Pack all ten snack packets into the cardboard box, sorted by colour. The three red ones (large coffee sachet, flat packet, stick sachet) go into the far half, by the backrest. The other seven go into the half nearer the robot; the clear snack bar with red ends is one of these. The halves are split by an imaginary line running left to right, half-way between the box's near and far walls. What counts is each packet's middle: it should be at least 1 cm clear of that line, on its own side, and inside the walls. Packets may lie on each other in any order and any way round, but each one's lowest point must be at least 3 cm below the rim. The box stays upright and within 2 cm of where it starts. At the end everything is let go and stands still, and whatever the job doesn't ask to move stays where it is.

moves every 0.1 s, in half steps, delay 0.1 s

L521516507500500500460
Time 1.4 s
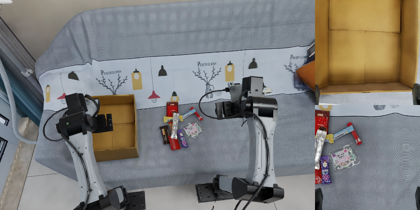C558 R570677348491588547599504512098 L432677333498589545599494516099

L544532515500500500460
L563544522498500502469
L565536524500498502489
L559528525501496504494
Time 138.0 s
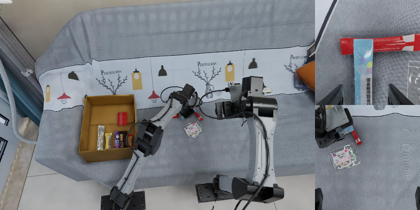C558 R570677348491588547599504512098 L536742382536591519555496416047

L488532498
L488530498
L488532498
L488532500
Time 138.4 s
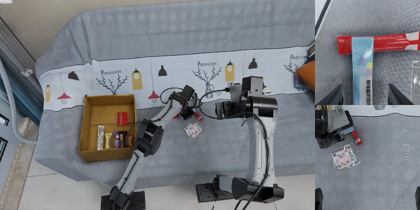C558 R570677348491588547599504512098 L536744382536591519555496416047

L488532498
L486536496
L486538498
L488536498
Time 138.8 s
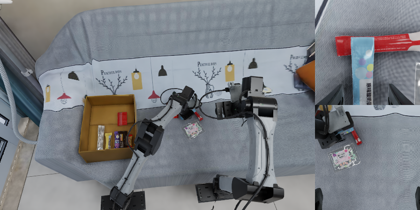C558 R570677348491588547599504512098 L536746382536591519555496416047

L488528498
L486528496
L500500500500500500500
hold
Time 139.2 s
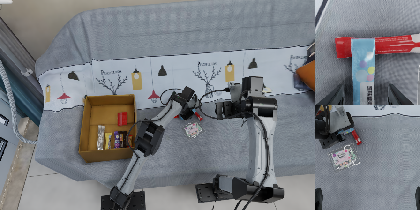C558 R570677348491588547599504512098 L536746383536591520554497416047

hold
L493500503
L493500505500500500495
L497504504500500500495
L498504502500500500494
L498504502500500500494
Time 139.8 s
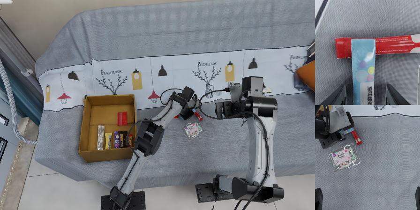C558 R570677348491588547599504512098 L536746383536591520554497416042

L495504503500500500494
L495504503500500500494
L497504504500500500494
L498504502500500500494
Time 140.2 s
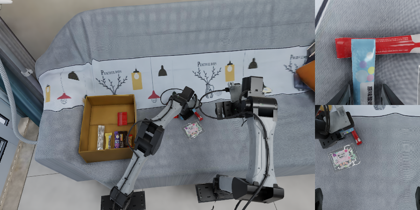C558 R570677348491588547599504512098 L536746383536591520554497416033

L498504502500500500494
L497504504500500500494
L495504503500500500494
L495504503500500500494
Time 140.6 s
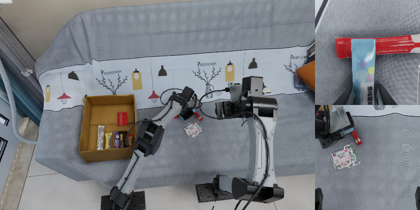C558 R570677348491588547599504512098 L536746383536591520554497416024

L497504504500500500494
L498504502500500500494
L498504502500500500495
L495504503500500500495
